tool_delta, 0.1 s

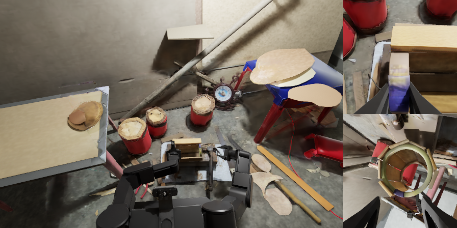R 313 1143 599, -76 47 46, -30 37 -88, 54. L -13 1151 610, 2 69 73, 100 -5 2, 24. Camera 1430, -2 76 65, 100 3 0

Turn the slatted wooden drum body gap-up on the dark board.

R500500500500500500501 L515505503509487495476
